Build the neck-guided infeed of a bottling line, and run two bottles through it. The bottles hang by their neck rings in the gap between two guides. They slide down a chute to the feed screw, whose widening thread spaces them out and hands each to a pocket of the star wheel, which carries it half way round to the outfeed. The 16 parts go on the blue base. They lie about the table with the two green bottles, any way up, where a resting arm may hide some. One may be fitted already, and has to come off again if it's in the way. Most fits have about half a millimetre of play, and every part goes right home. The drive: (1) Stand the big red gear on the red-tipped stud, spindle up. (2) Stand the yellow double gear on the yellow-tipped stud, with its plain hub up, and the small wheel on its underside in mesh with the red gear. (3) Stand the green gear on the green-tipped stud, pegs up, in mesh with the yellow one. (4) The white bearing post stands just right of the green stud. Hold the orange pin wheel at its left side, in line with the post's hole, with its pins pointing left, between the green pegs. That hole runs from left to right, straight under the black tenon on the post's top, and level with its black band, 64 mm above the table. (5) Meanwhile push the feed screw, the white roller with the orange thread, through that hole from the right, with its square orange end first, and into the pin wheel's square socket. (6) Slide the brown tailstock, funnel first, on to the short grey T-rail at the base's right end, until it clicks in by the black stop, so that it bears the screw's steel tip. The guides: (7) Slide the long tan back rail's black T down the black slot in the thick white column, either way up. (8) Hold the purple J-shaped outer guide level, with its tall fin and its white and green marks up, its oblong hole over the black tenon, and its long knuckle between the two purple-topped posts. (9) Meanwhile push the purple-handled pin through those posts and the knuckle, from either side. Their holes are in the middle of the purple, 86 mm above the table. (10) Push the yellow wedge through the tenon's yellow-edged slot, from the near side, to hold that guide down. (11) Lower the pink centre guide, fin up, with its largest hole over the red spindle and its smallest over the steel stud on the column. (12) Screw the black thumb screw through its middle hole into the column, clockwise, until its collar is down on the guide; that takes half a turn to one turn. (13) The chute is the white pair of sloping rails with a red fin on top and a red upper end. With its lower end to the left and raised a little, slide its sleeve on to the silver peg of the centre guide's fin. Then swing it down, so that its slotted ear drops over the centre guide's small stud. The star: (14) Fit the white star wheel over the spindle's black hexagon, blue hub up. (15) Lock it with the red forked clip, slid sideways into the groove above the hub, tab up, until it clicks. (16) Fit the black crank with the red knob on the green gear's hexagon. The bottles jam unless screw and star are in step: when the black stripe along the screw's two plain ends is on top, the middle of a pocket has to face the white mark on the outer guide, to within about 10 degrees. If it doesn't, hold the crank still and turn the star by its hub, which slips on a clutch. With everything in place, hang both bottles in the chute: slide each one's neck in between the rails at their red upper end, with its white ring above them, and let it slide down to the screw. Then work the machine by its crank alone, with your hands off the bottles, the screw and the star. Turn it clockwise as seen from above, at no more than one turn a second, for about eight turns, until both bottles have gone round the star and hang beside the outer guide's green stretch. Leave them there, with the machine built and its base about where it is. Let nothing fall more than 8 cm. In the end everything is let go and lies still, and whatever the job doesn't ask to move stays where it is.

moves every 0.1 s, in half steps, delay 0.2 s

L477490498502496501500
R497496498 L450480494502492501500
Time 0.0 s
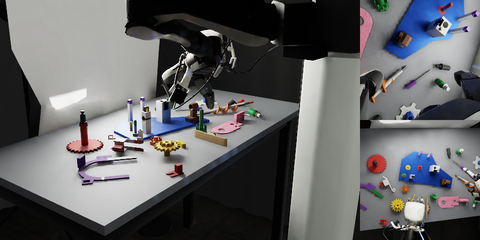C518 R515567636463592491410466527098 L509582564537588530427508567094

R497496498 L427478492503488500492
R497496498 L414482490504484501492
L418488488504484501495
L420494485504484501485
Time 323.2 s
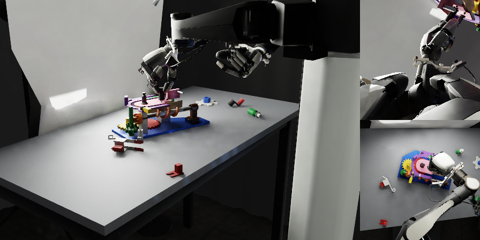C518 R533558631400493500497540408030 L482584617509599495401509513011

L499500512504540501500
L502500511506540499500
L504500512506542499500
L505500511505542496500
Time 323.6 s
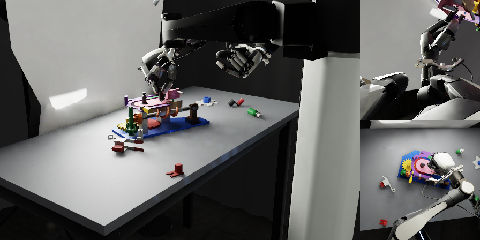C518 R533558631400493500497540408030 L481585617507599492408509537010

L507500510505542496500
L509500509505540496500
L509500509505540496500
L511500508503540495500
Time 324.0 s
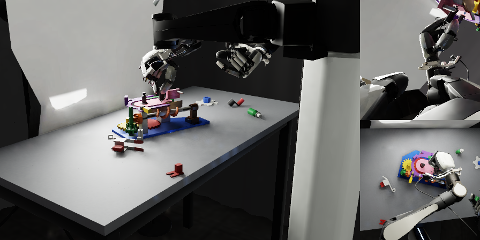C518 R533558631400493500497540408030 L480585617505599490421509560010

L511500508503540495500
L511500508503540495500
L513500506503540495500
L514500505503540495500
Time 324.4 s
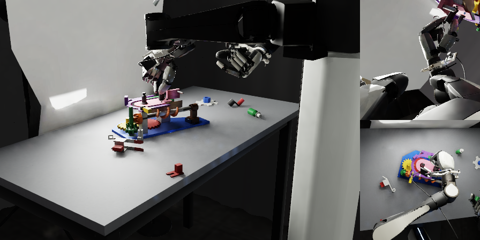C518 R533558631400493500497540408030 L479585618502599490440509579010

L512502504502540494500
L510502503502538494500
L509502501502534494500
L507502500502532494500
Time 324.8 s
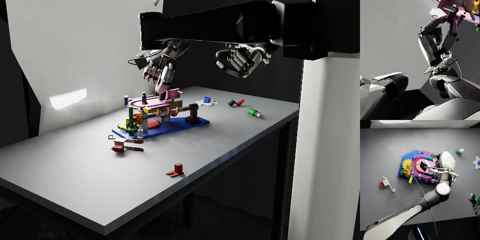C518 R533558631400493500497540408030 L480585619498599490465509593009

L508504499500530493500
L511504498500528490500
L511504498500514490500
L512504496500500490500
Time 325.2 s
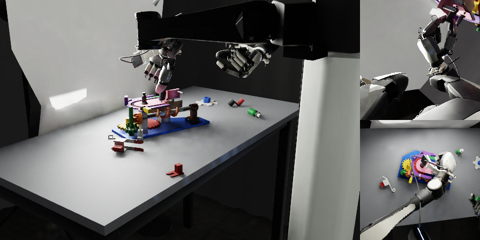C518 R533558631400493500497540408030 L479584619494599491493509599009

L511504498499498494500
L510504497
L510504497
L511504498
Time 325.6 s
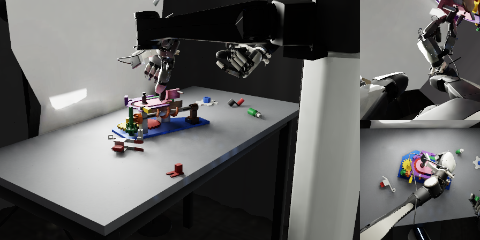C518 R533558631400493500497540408030 L479584619497600492493508599009

L510504497
L508504499
L508504499500500497524
L507502497500500497524
L506502499498500499516
L498502499499500502511
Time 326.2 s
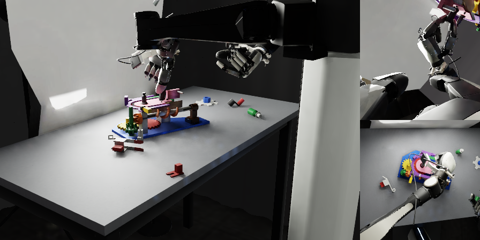C518 R533558631400493500497540408030 L480584619498600492493508599015

L496500499499500502507
L493500500499500502505
L493500500499500502505
L493498500
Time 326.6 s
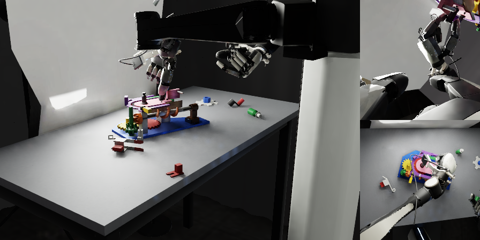C518 R533558631400493500497540408030 L482585619499600491493509599024

L497498500500488503500
L503496502500476503500
L499494502500470507500
L499492504500468507500
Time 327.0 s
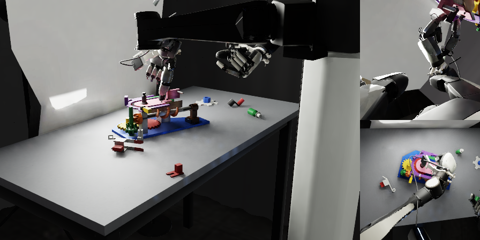C518 R533558631400493500497540408030 L482585619502600491486509599025

L495494504500466507500
L493494503498466506500
L492494501498464506500
L493494503499464504500
